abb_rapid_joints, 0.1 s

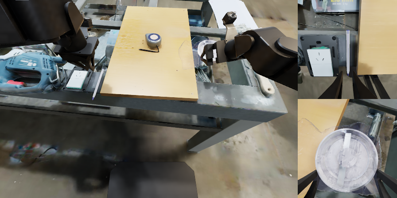R joints -53 49 68 -110 -64 -42 55, 603 -218 43, 59 14 -79, 24 -97 1, 92. L joints 86 -46 -97 113 99 62 -69, 521 217 69, 5 -1 -100, -9 -100 0, 16. Torso joints 40. Base. Camera 218 26 389, 50 0 -87, 0 -100 0
T_ROB_R: MoveAbsJ [-52.9,48.8,67.9,-110.1,-63.8,-42.3,54.6], vmax, fine, tool0;
T_ROB_R: g_MoveTo 91.9;
T_ROB_L: MoveAbsJ [85.5,-46.1,-97.4,113.4,99.0,61.6,-69.1], vmax, fine, tool0;
T_ROB_L: g_MoveTo 16.1;
Set_torso [40.0];
Set_base [0.0,0.0,0.0];

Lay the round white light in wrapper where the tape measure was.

T_ROB_R: MoveAbsJ [-46.5,55.0,64.1,-117.6,-62.8,-42.5,53.7], vmax, fine, tool0;
T_ROB_R: g_MoveTo 81.6;
T_ROB_L: g_MoveTo 16.8;
